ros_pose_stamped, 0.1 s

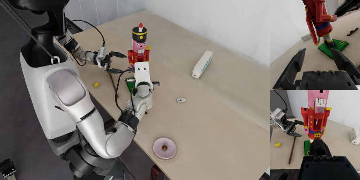R 310 -31 117, 52 83 -18, 85 -51 9, 0. L 309 112 75, 73 -69 -6, -63 -62 -47, 69. Camera -66 -547 624, 40 61 -69, 83 -56 0
right_pose: {position: {x: 0.3105, y: -0.0313, z: 0.1171}, orientation: {x: -0.655, y: -0.402, z: -0.573, w: 0.285}}
right_gripper: {position: 0.0000}
left_pose: {position: {x: 0.3089, y: 0.1122, z: 0.0752}, orientation: {x: 0.590, y: -0.427, z: 0.679, w: 0.090}}
left_gripper: {position: 0.0695}

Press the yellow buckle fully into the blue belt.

right_pose: {position: {x: 0.3140, y: -0.0265, z: 0.1190}, orientation: {x: -0.657, y: -0.400, z: -0.572, w: 0.283}}
left_pose: {position: {x: 0.3089, y: 0.1121, z: 0.0754}, orientation: {x: 0.590, y: -0.428, z: 0.679, w: 0.090}}
left_gripper: {position: 0.0703}
